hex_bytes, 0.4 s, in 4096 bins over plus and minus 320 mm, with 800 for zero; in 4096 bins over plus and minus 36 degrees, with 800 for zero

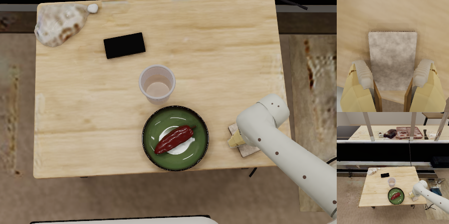R 237 1334 266, 0 100 0, 92 0 40, 91. Camera 1355, 0 97 25, 100 0 0

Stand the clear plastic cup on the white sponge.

8017FE770800800800627
